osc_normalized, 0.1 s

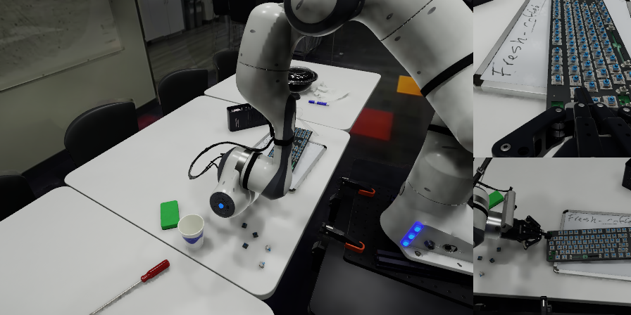R 446 -94 52, 9 -89 -45, -100 -9 -3, 2. Camera 154 567 689, 41 -68 -60, -87 -50 -2

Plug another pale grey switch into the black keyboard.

[0.000, -0.002, -0.001, 0.000, 0.000, 0.000, 1.00]
